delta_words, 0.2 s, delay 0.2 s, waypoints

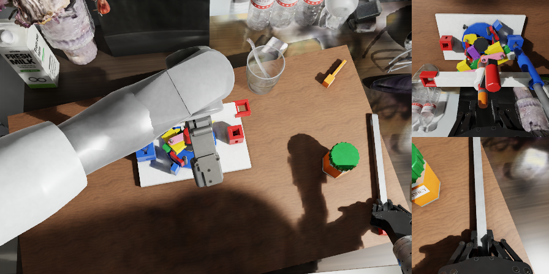R 387 966 171, 2 71 70, 100 0 -3, 14. L -29 728 301, -6 96 27, -97 1 -25, 24. Camera 1042, 0 95 32, 100 0 0

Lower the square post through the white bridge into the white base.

R right 0 tipaway 0 close 11 L left 1 down 17 away 8 tipleft 1 open 1
